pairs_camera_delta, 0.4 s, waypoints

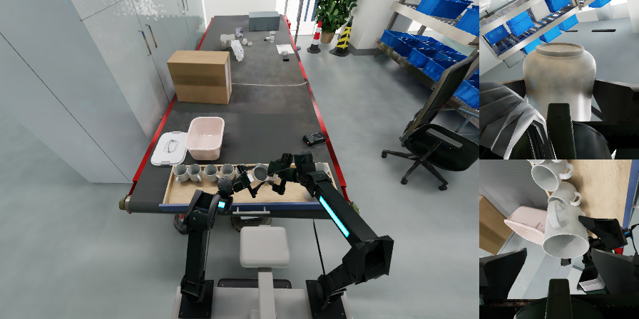R 147 58 831, -54 -3 84, -32 93 -18, 88. L 98 70 902, 89 -43 16, -46 -87 17, 76. Camera 959, -3 -64 -77

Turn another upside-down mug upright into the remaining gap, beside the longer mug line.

R: position x=+2 y=+9 z=+5 rotation rx=-2.2 ry=+0.3 rz=-0.2 grip=-1 | L: position x=-1 y=-4 z=-5 rotation rx=+0.7 ry=+0.5 rz=-0.5 grip=-41
